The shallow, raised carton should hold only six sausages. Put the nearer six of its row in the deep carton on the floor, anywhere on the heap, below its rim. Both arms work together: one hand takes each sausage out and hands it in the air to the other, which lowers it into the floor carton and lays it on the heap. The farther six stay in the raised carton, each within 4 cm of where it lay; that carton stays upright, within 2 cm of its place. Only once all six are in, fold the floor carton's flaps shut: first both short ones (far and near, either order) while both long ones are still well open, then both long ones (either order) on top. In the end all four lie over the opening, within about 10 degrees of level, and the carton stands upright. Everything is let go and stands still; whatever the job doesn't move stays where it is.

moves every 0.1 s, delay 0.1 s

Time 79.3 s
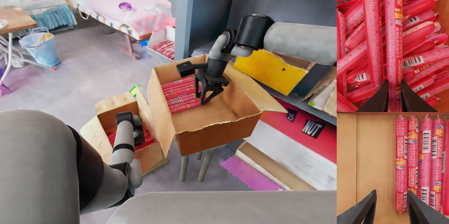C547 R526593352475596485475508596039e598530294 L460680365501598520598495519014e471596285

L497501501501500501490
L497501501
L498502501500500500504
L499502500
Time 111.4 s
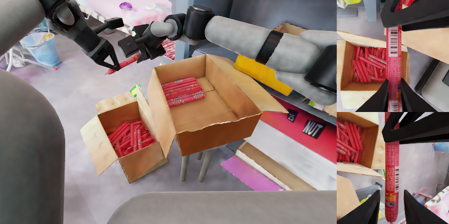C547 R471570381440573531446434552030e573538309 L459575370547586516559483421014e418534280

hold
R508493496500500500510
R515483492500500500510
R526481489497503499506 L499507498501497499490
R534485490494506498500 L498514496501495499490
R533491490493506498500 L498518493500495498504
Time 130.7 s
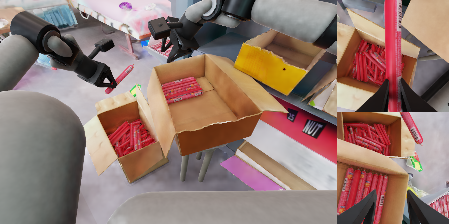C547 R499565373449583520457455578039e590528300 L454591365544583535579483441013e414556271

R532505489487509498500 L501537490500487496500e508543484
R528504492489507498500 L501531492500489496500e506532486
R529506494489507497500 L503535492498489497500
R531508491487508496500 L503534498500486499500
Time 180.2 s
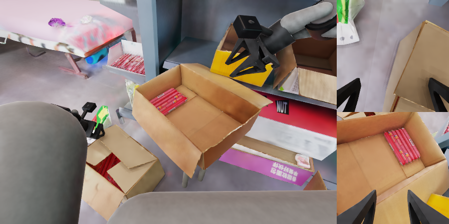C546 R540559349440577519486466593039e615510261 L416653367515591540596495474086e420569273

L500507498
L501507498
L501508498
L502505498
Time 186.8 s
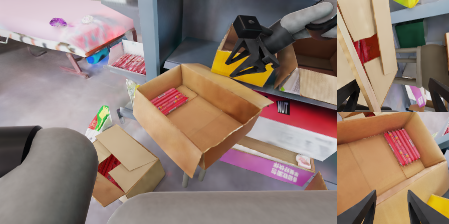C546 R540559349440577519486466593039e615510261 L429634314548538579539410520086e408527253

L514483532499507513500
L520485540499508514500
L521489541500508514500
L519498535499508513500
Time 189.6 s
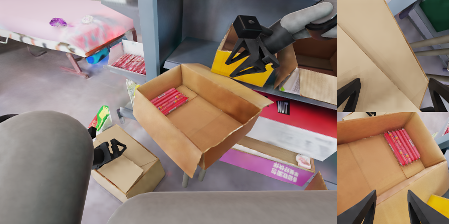C546 R540559349440577519486466593039e615510261 L449648340542569559580441513086e409548259

L498497502
L499498501
L500498501
L500498501
L499498501
L500498501
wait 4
L500487500
L500475500
L495460493
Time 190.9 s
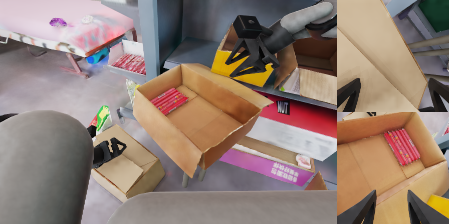C546 R540559349440577519486466593039e615510261 L449645340542569559580441512086e409545258

L489455483
L481458470
L477462466
L478472467
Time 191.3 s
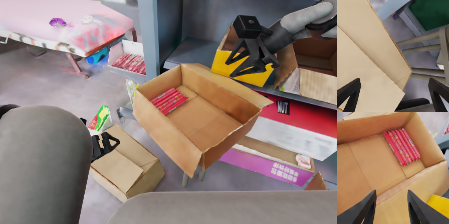C546 R540559349440577519486466593039e615510261 L446629332542570558580442512086e408527255

L483477475
L491486489
L496494497
L500498501
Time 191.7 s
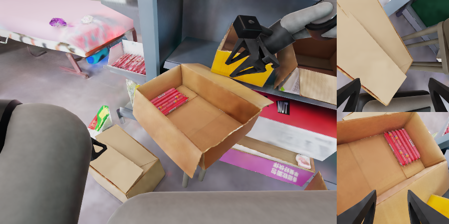C546 R540559349440577519486466593039e615510261 L440622324541571558581443513086e411513251

L501498501
L501498501
L501498501
hold
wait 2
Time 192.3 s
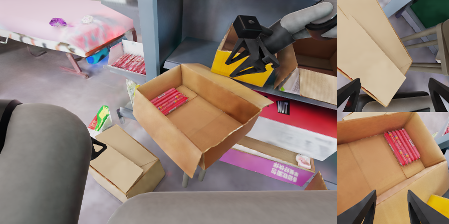C546 R540559349440577519486466593039e615510261 L440622324541570558581442513086e411513251

hold
hold
hold
hold
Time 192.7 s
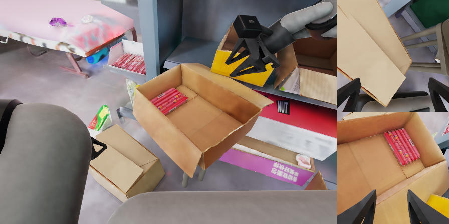C546 R540559349440577519486466593039e615510261 L440622324541570558581442513086e411513251

hold
hold
hold
hold
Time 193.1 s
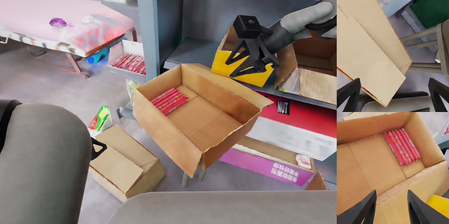C546 R540559349440577519486466593039e615510261 L440622324541570558581442513086e411513251

hold
hold
hold
hold
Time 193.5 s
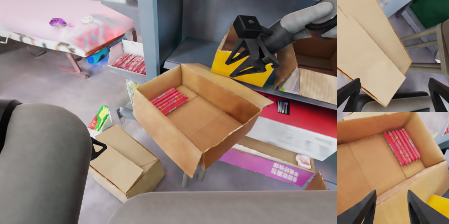C546 R540559349440577519486466593039e615510261 L440622324541570558581442513086e411513251

done
